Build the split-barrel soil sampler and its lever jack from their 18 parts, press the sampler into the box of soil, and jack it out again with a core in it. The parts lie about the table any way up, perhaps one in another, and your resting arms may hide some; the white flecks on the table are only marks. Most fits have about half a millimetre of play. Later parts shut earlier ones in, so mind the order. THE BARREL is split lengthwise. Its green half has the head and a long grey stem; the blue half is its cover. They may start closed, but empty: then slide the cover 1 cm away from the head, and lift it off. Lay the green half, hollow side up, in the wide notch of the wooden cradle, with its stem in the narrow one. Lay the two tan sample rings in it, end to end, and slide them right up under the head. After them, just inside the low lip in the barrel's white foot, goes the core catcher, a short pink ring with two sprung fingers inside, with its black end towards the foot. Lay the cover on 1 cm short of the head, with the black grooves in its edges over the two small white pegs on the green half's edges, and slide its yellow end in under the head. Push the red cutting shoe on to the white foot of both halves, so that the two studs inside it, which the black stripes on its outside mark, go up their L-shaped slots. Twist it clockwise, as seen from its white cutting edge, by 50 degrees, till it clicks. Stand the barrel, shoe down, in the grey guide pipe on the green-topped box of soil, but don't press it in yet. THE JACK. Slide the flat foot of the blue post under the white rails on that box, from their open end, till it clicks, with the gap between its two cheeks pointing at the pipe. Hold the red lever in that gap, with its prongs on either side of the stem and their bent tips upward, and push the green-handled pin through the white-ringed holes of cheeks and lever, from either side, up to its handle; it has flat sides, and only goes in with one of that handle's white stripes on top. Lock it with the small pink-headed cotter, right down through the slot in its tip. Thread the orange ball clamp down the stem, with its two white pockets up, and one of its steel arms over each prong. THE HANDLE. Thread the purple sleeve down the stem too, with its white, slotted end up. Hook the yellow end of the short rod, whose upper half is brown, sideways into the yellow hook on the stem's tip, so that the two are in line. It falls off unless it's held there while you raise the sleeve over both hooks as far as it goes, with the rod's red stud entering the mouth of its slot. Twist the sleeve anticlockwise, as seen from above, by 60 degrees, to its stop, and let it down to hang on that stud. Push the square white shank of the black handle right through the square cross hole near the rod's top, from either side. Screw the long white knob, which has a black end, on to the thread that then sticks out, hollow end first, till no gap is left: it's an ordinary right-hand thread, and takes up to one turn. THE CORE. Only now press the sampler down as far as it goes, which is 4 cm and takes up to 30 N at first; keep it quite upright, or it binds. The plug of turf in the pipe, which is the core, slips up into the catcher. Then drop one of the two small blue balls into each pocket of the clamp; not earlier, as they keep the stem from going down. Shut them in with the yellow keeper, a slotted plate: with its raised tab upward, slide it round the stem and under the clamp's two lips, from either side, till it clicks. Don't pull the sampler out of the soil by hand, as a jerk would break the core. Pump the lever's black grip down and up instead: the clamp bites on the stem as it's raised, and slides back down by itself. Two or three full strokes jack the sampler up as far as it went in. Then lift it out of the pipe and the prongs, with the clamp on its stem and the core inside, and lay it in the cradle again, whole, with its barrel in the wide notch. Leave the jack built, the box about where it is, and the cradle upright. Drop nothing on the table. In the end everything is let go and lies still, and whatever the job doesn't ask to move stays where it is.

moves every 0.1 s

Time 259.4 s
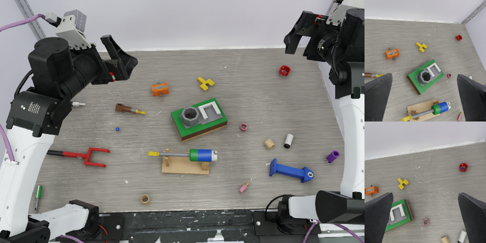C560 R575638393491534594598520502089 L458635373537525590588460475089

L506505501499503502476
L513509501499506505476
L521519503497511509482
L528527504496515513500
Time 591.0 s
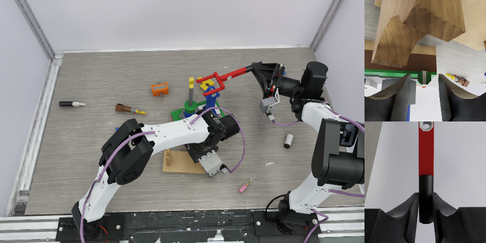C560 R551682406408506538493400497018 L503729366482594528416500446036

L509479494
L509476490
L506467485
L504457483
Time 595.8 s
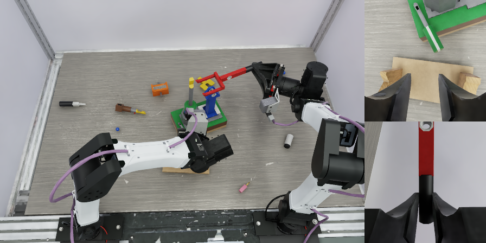C560 R551682406408506538493400497018 L500720356484563576599514510036

L504482510516482472500
L504482510516482472500
L504482509516483471500
L503482509516483471500
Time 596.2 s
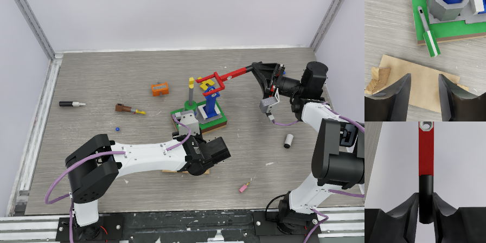C560 R551682406408506538493400497018 L501720357484559579596492525036

L502481510516483471500
L503480510516483471500
L502480510516483471500
L501481509515484471500
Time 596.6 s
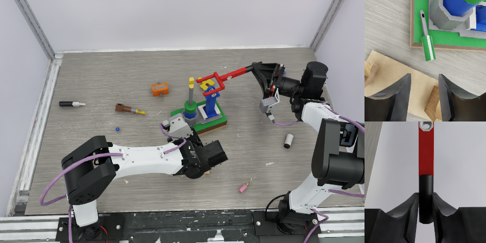C560 R551682406408506538493400497018 L501719358484554583588470537036

L500481509515484471500
L499481510515484470500
L499482509515485470500
L499485508515485470500
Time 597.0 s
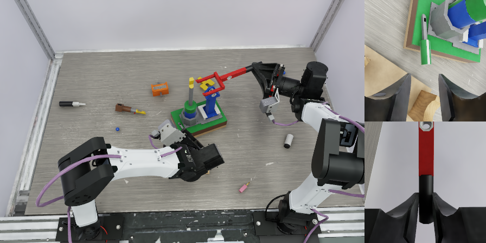C560 R551682406408506538493400497018 L501720359483550585574449545036

L499490507513488475500
L500493506511491481500
L500495506509494486500
L500496505508496489500
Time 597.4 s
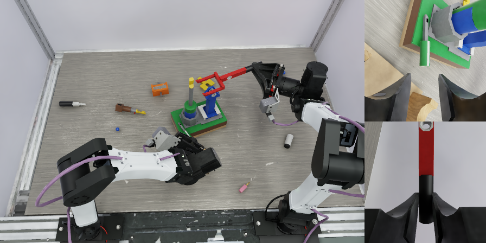C560 R551682406408506538493400497018 L501721359484548586561436546036

L499497505507497492500
L498499504507497494500
L498499504506498496500
L497502504506498497500
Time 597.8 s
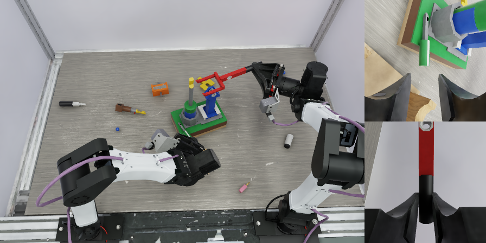C560 R551682406408506538493400497018 L502722360486547587558432546036

L496501503505498498500
L496500503505498499500
L496499503505498500500
L496499503505498500500
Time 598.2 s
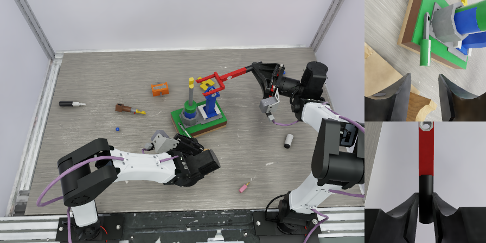C560 R551682406408506538493400497018 L502723360486547587557432546036

L496499503505498500500
L496498503505498500500
L496498503504499500500
L497498502503499500500
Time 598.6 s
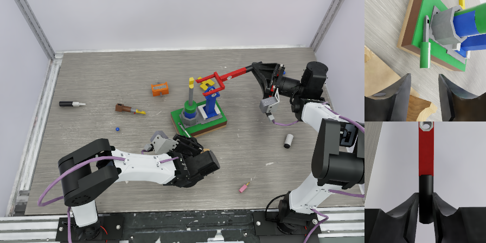C560 R551682406408506538493400497018 L501723360485544589556430544036

L498499501
L500498501
hold
hold
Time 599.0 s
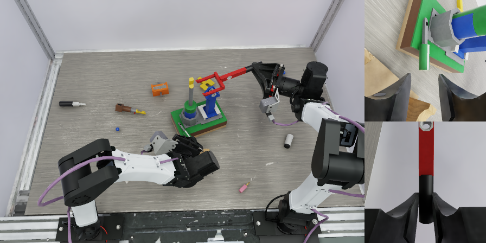C560 R551682406408506538493400497018 L501722361484542589556429543036

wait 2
L499503504
L498506509
L498509513
L499510514
L499510515499500500500
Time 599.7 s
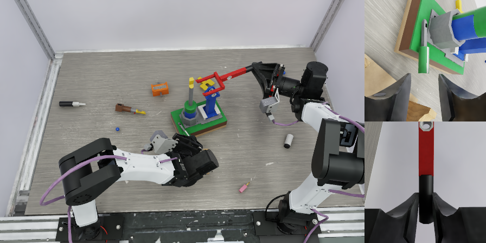C560 R551682406408506538493400497018 L500723363485541590556428542036

L500510513
L501509511
L501509511
L501509509
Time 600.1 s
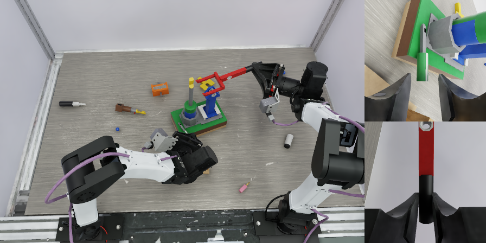C560 R551682406408506538493400497018 L500724366484540590555428542036

L500509509
L500510508
L500509507
L500508505
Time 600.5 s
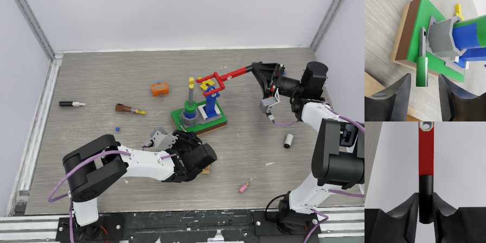C560 R551682406408506538493400497018 L500725367484540590555428542036

L500507503
L500507503
L500507503
L500507502
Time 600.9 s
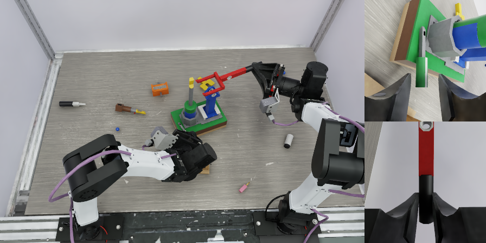C560 R551682406408506538493400497018 L501725367485540590555428542036

L500506502
L500505501
L500502500
hold
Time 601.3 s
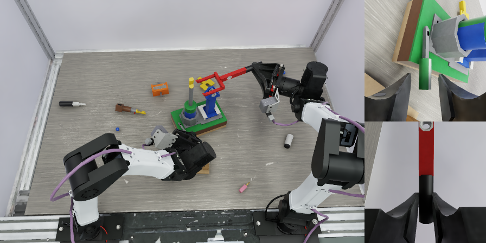C560 R551682406408506538493400497018 L500727368485543589556429543036

hold
hold
L500499500501499500472
L500499500501499500472
